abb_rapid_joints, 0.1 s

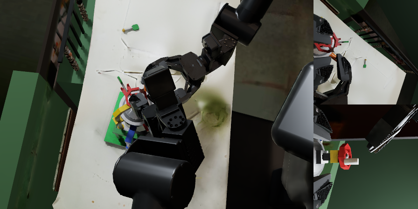R joints 104 -110 -52 -123 -45 -40 -26, 397 -79 261, 70 72 0, 72 -70 0, 63. L joints 84 137 100 -127 130 42 49, 393 -50 347, 45 -54 -71, -77 -64 0, 25. Camera 304 198 1105, 8 -29 -96, -97 -26 0
T_ROB_R: MoveAbsJ [103.9,-109.7,-51.9,-123.1,-45.4,-40.0,-26.1], vmax, fine, tool0;
T_ROB_R: g_MoveTo 63.1;
T_ROB_L: MoveAbsJ [84.0,136.9,100.1,-127.4,130.3,42.5,49.4], vmax, fine, tool0;
T_ROB_L: g_MoveTo 24.8;

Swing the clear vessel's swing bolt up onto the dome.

T_ROB_R: MoveAbsJ [104.2,-107.9,-51.2,-123.7,-44.1,-40.7,-25.5], vmax, fine, tool0;
T_ROB_R: g_MoveTo 80.0;
T_ROB_L: MoveAbsJ [83.3,136.2,100.6,-127.9,131.4,42.8,49.7], vmax, fine, tool0;
T_ROB_L: g_MoveTo 25.8;
